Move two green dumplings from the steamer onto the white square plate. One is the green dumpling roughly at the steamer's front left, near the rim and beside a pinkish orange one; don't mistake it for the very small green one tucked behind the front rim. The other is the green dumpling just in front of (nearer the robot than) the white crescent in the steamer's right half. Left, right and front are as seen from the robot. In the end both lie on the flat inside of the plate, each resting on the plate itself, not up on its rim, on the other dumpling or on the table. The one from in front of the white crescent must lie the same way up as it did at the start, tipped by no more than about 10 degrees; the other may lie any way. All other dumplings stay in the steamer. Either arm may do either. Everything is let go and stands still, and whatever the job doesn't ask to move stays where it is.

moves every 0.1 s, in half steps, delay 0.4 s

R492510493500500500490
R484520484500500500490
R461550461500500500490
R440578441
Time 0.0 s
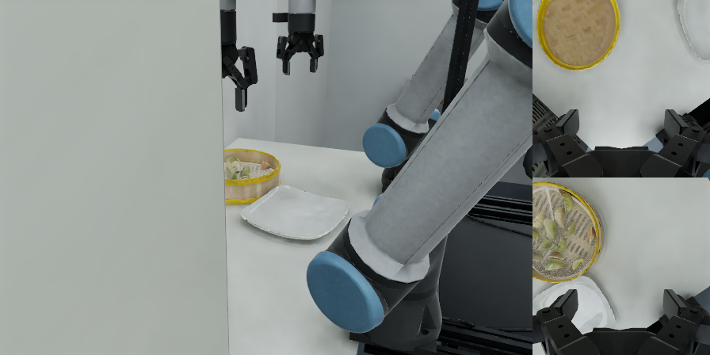C523 R523561570501600497585501552085 L476552429500600498586501551085

R419604418502500501500
R405624403
R398636394
R394642386503500499500
R393646384
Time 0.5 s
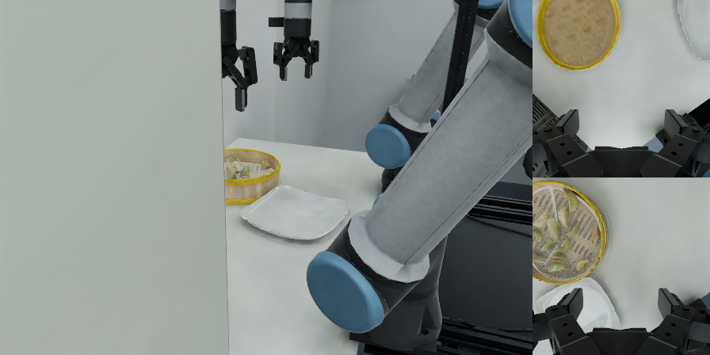C523 R520564568500600497585501552075 L476552429500600498586501551085

R391648383
R396644387503500499500
R399638390
R419616410
R437594427
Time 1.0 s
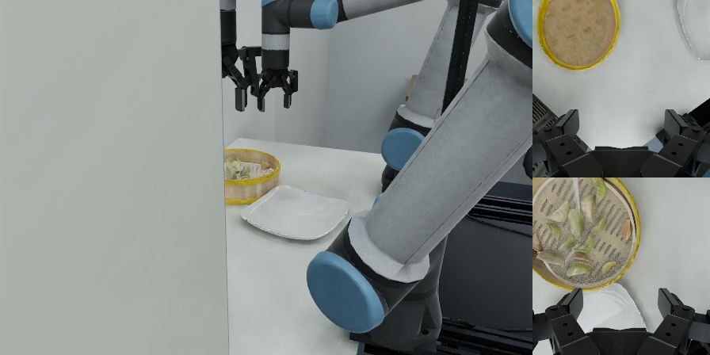C523 R503584552500600498586501552075 L476552429500600498586501551085

R460562452
R477538470
R489520483
R494512492
R499506496
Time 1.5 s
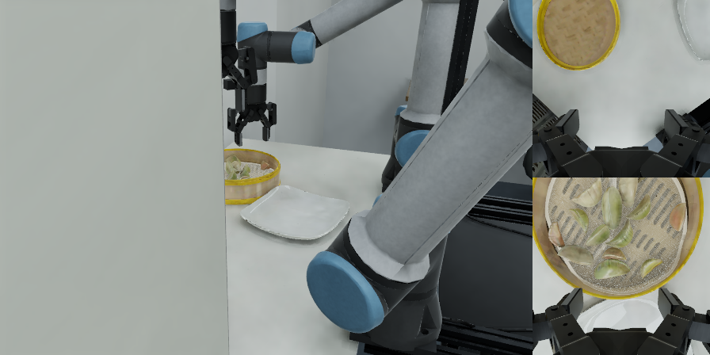C523 R489602538500600499586500552075 L476552429500600498586501551085

R501504498
hold
hold
hold
hold
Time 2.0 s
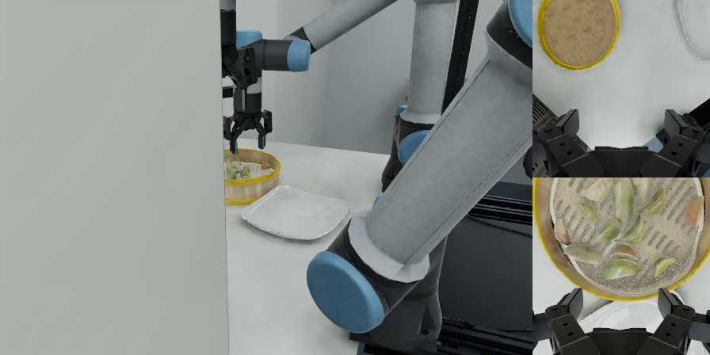C523 R486606535500600499586500552075 L476552429500600498586501551085

R502512501
R502526501
R503560499502502501500
R503592499
R503606499
R504610499
R504596499
R504578499
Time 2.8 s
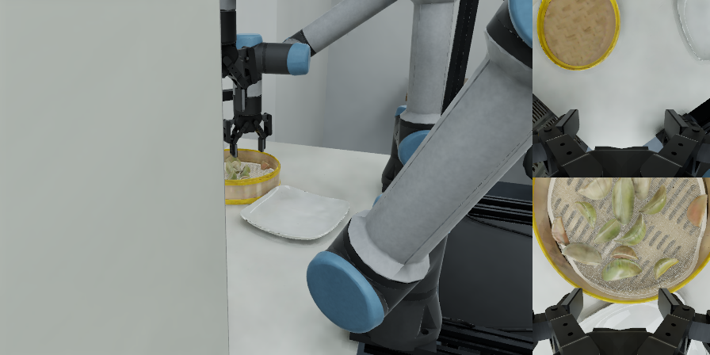C523 R486609535500600500586500552075 L476552429500600498586501551085

R503564499
R503554499
R503548499
R503544499
R503532499
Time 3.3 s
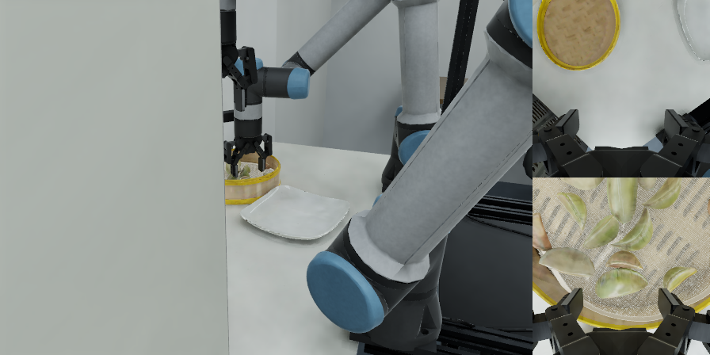C523 R487624535500600500586500551075 L476552429500600498586501551085

R503522499
R503514499
R503508499
R503504499
R503502499
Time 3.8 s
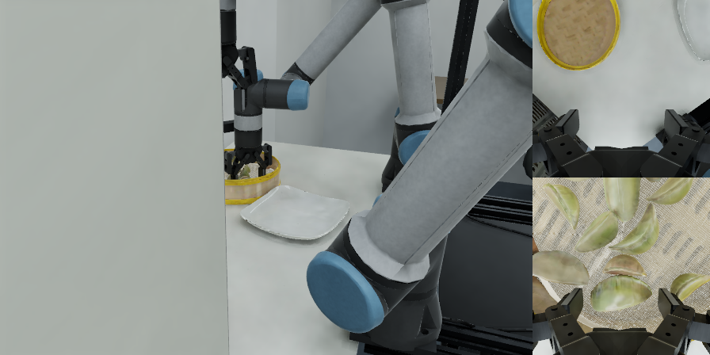C523 R487630535500600500586500551075 L476552429500600498586501551085

hold
hold
hold
hold
hold
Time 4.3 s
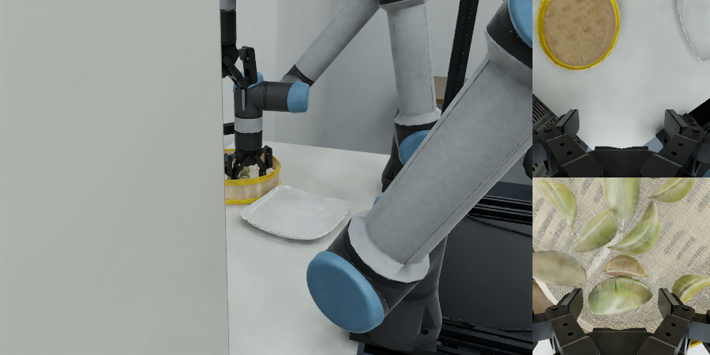C523 R487632535500600500586500551075 L476552429500600498586501551085

R500500500500500500460
R500498500500500500460
R500498500500500500460
hold
R500480500500500500460
R498462499500500500460
R502414494500500500460
R505370491
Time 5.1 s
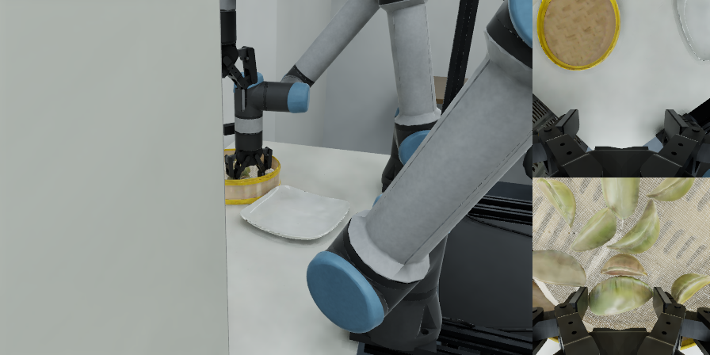C523 R487632535500600500586500551064 L476552429500600498586501551085

R533364461
R560370432
R595412394
R620448366
R639482348
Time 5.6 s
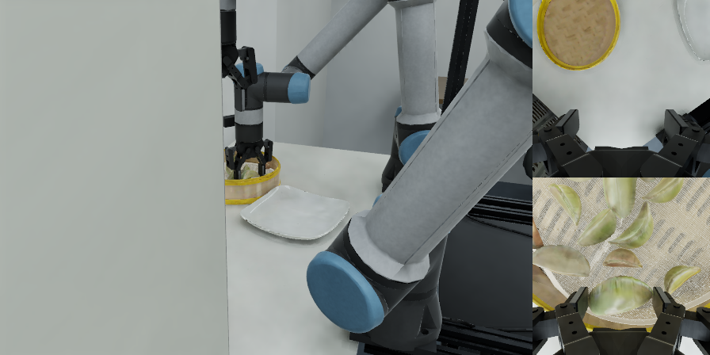C523 R488624534501600500586499551064 L476552429500600498586501551085

R649504338
R648540340
R643570347
R615606379
R587634410
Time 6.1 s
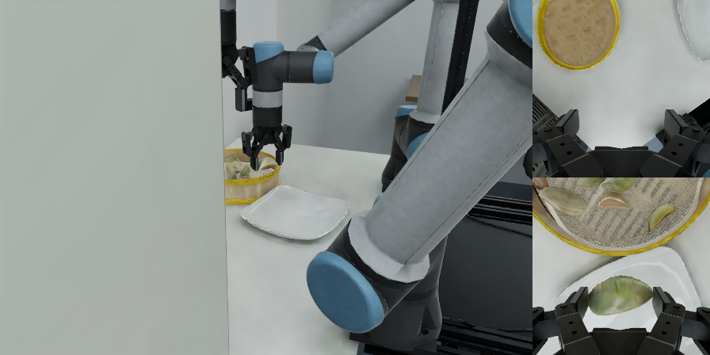C523 R502611518500600500586500551064 L476552429500600498586501551085

R556626443
R533610467
R519586483
R509568493
R505546498
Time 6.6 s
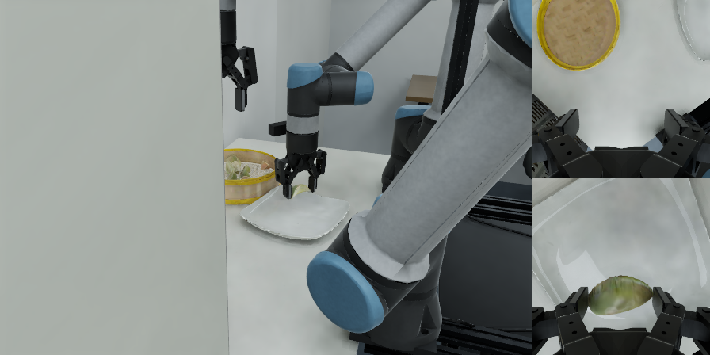C523 R520622497500600500586500551064 L476552429500600498586501551085

R503530499
R503516499
R500508500
R500504500
hold
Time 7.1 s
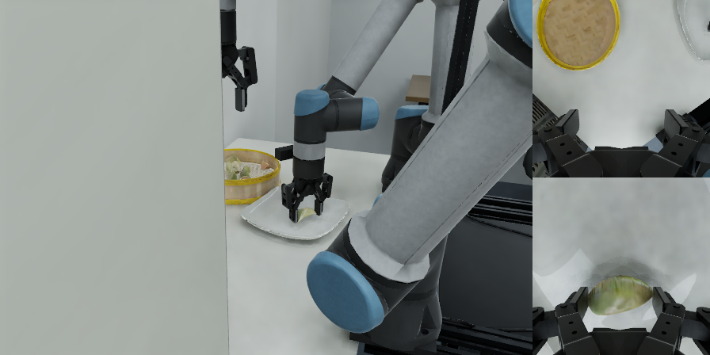C523 R523635494500600500586500551064 L476552429500600498586501551085

hold
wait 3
R500500500500500500518
R500500500500500500518
R500500500500500500518
R500498500500500500518
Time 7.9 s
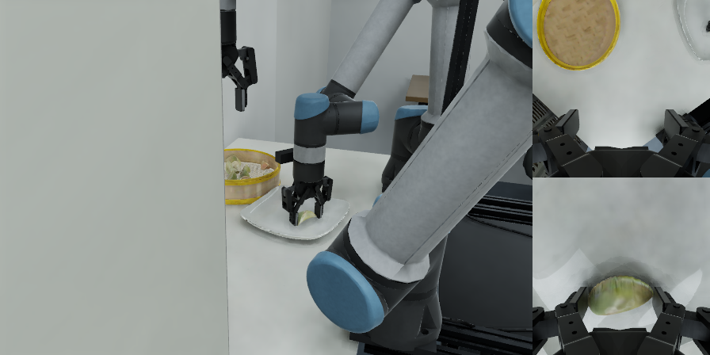C523 R524636494500600500586500551064 L476552429500600498586501551085

R500482500500500500516
R500466500
R497422503500500500460
R494380506500500500460
R477356536499510502460
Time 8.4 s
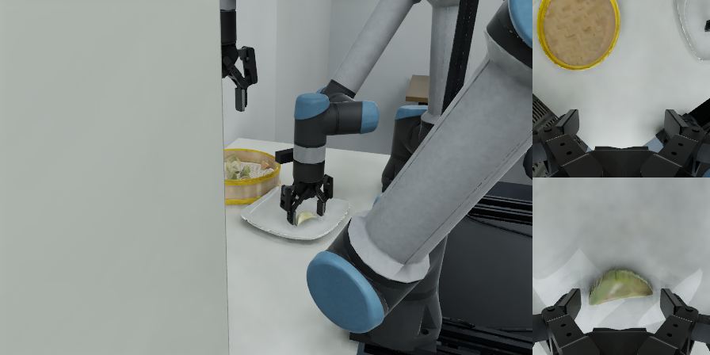C523 R524636494500600500586500551080 L476552429500600498586501551085

R460344566499522502490
R437372607499538502466
R418402641499550502481
R406436664499558502494
R396458680500562500495
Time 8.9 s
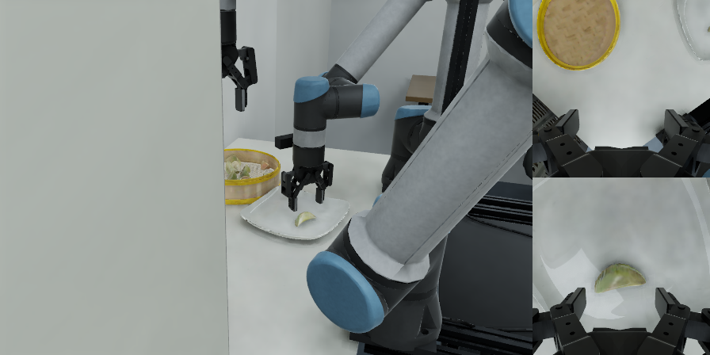C523 R523625496501600500586499550063 L476552429500600498586501551085

R393474687500564500500
R390482690500566500500
R390486692500564500500
R391490695500562500500
R393502687500562500500
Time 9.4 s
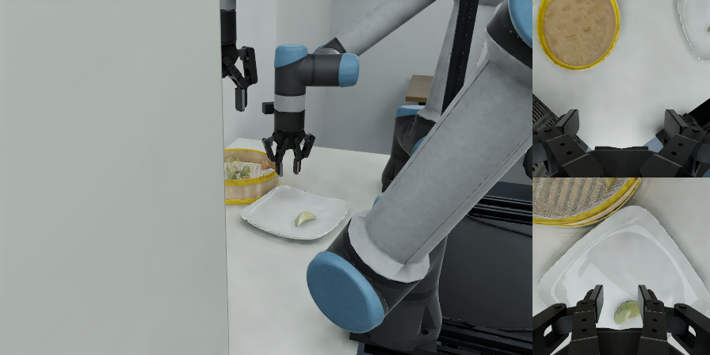C523 R511611516500600500596500527036 L476552429500600498586501551085

R398514680500562500500
R420528641500550500500
R442540605499536502500
R464534566501522503500
R478524537501512503500
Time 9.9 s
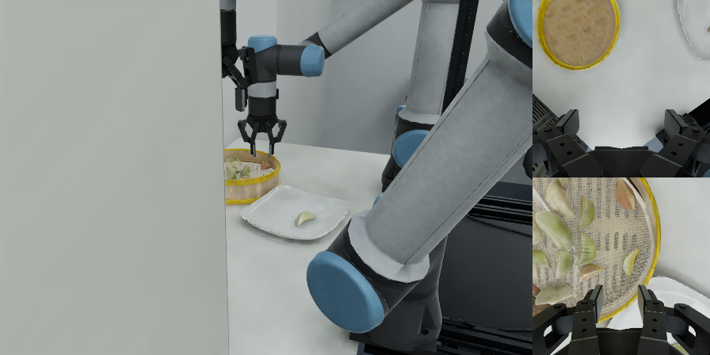C523 R496610541501600500600499498036 L476552429500600498586501551085

R488512521502506501500
R492504512
R495500507
R496500505
R497498503
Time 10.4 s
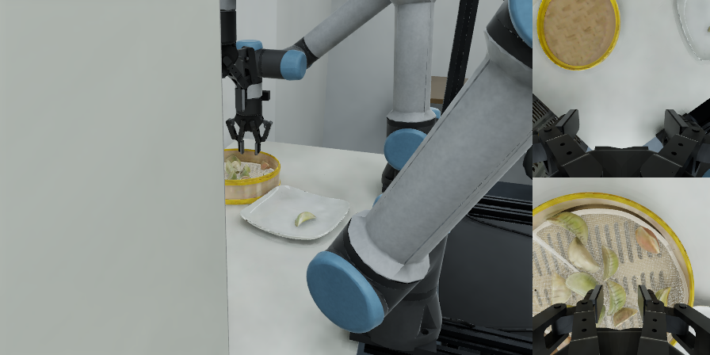C523 R487615558500600500597500477036 L476552429500600498586501551085

hold
hold
hold
hold
hold
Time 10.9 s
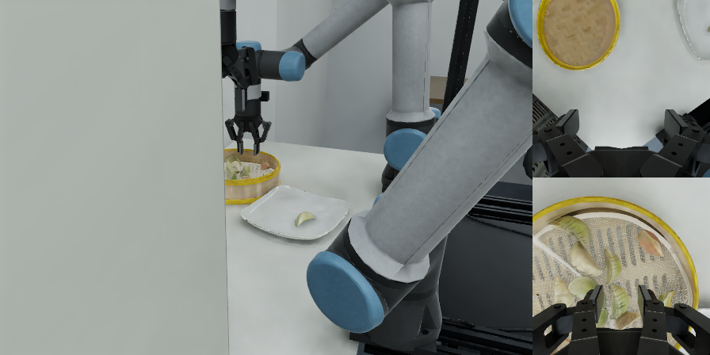C523 R486615560501600500597500476036 L476552429500600498586501551085

hold
R502518507498498499485
R502534513498496499485
R500548517498496499485
R500558519
R497560514
R494558511
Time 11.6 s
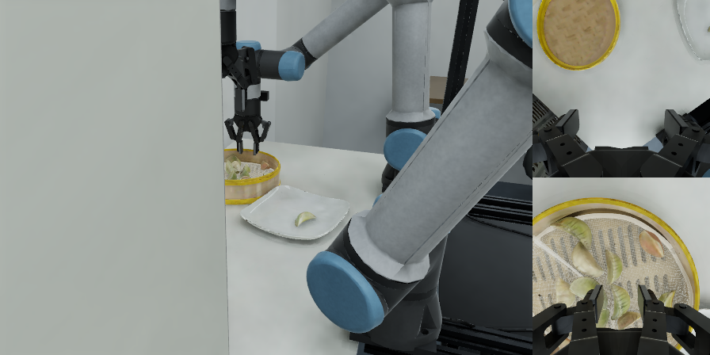C523 R486615560500600500597500476036 L476552429500600498586501551085

R494554506
R492550504
R496538501
R498526499
R501516498
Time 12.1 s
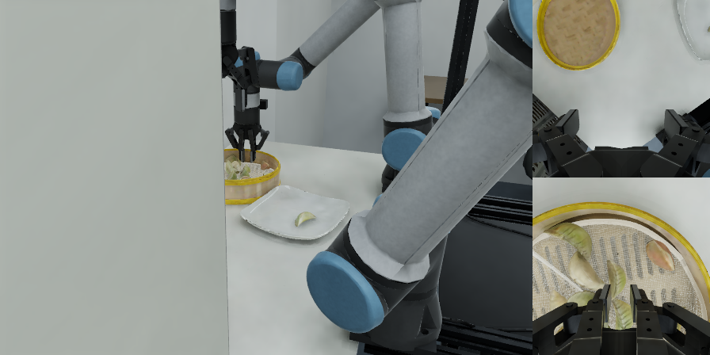C523 R485623563500600500597500478021 L476552429500600498586501551085

R501510498
R503506497
R503504497
R503504497
R503502497
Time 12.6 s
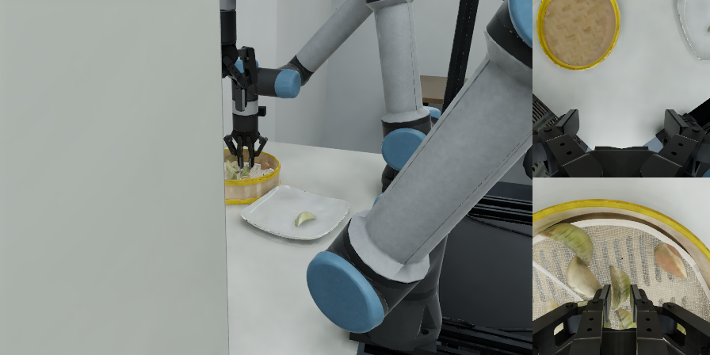C523 R484628563500600500597500478021 L476552429500600498586501551085

hold
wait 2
R501500498500498500479
R501500498500498500479
R501500498500498500479
hold
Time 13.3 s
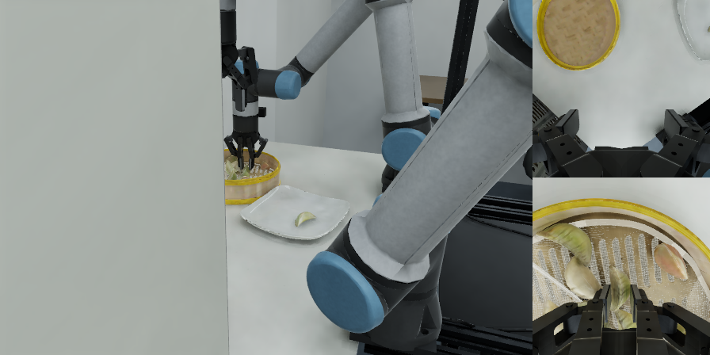C523 R484628563500600500597500478021 L476552429500600498586501551085

R501482498500500500490
R501462498500500500490
R507418487500500500490
R510378478
R533378437
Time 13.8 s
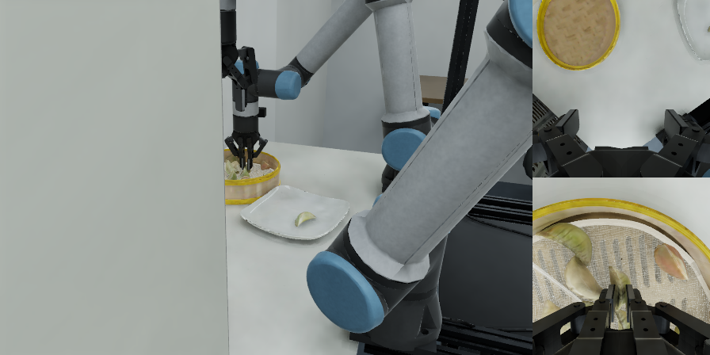C523 R484628563500600500598500478011 L476552429500600498586501551085

R555392399
R578428358
R594460330
R607486313
R612500304
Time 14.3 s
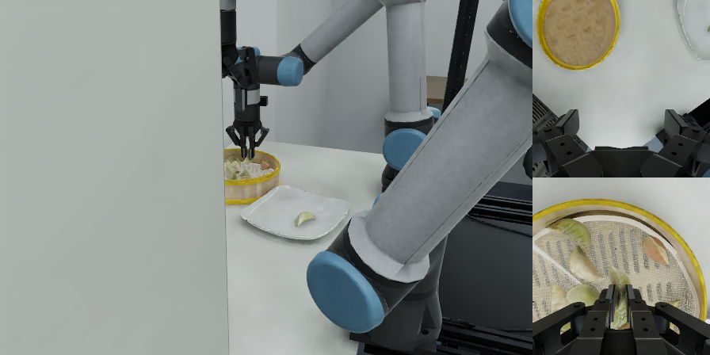C523 R486617560501600500598499478011 L476552429500600498586501551085

R613524307
R612544309
R591578344
R574608375
R548606419
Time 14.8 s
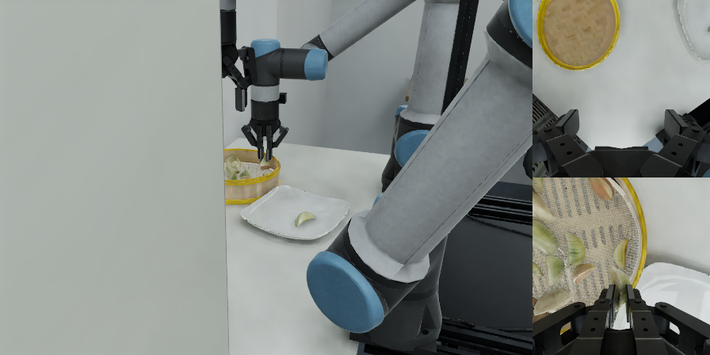C523 R498611538501600500598499478011 L476552429500600498586501551085

R530596451
R516576474
R508560488
R504540495
R501524496
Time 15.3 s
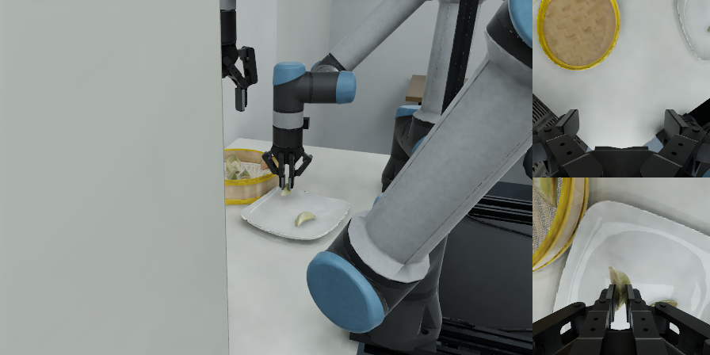C523 R513624513501600500598499478010 L476552429500600498586501551085

R501512498
R499504497
hold
hold
hold
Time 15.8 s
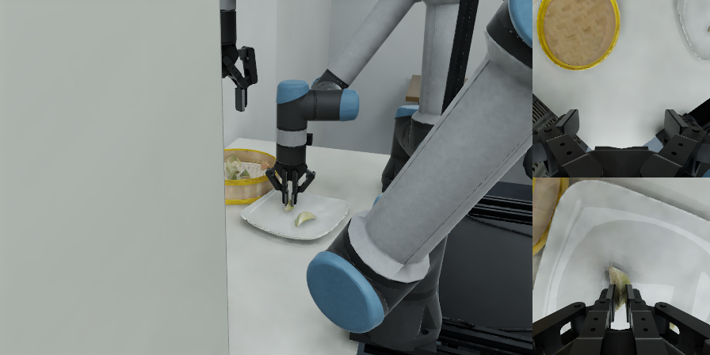C523 R514632511501600500598499478010 L476552429500600498586501551085

R498498499500500500518
R498498499500500500518
R497498501500500500518
R499498502500500500518
R499486502500500500512
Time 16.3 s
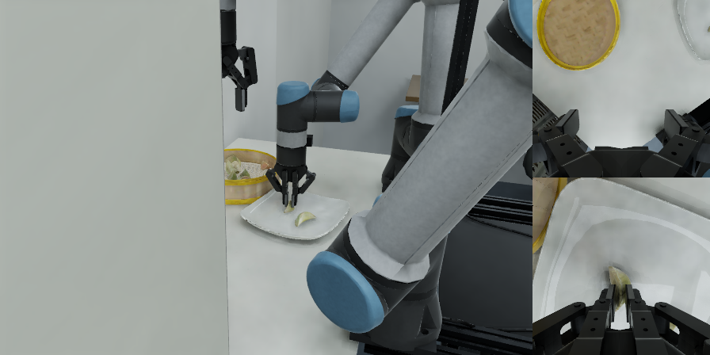C523 R514633510501600500598499478010 L476552429500600498586501551085

R499474502
R499438502
R499406502
R499378502
R499362502
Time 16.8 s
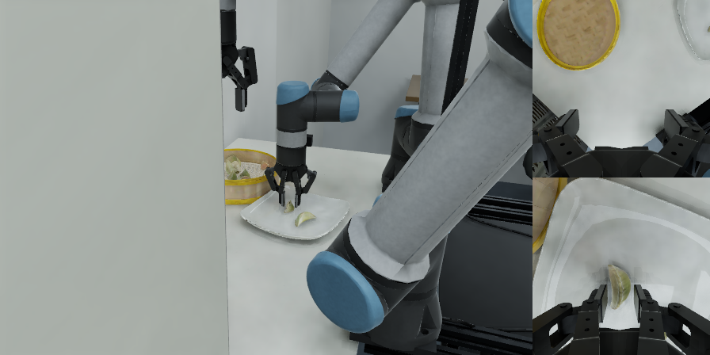C523 R514632510501600500598499478028 L476552429500600498586501551085

R500376500
R500396500
R500430500
R500458500
R500476500
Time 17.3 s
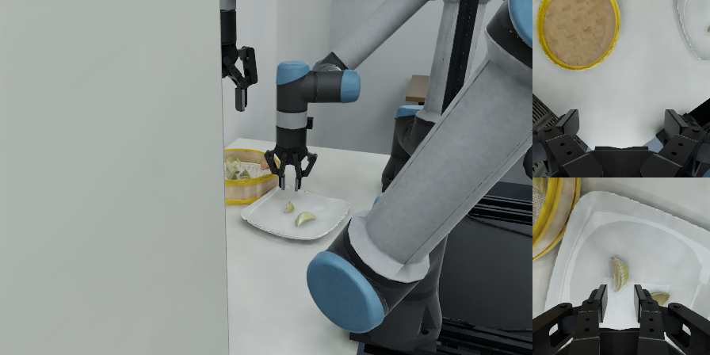C523 R514621510501600500598499478028 L476552429500600498586501551085

R500488500
R500494500
R500496500
hold
hold
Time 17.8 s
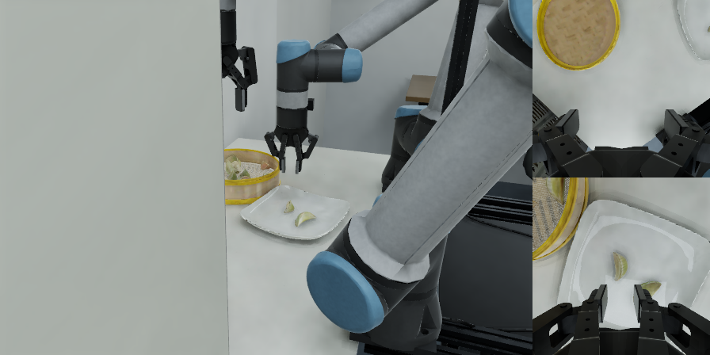C523 R514609510501600500598499478028 L476552429500600498586501551085

hold
hold
hold
hold
hold
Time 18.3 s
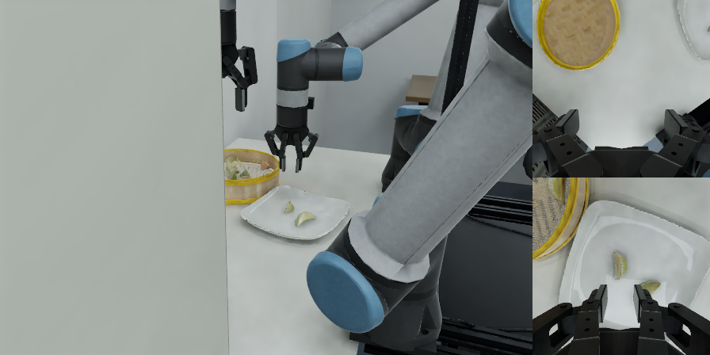C523 R514608510501600500598499478028 L476552429500600498586501551085

hold
hold
hold
hold
hold
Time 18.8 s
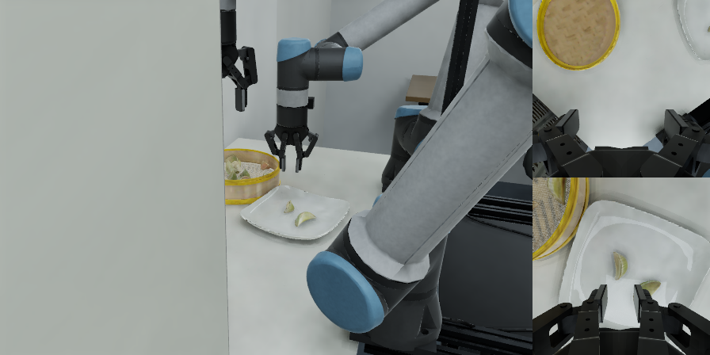C523 R514608510501600500598499478028 L476552429500600498586501551085

hold
hold
hold
hold
hold
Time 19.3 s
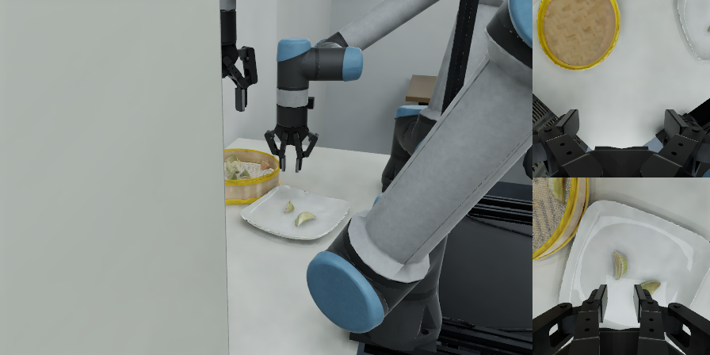C523 R514608510501600500598499478028 L476552429500600498586501551085

done
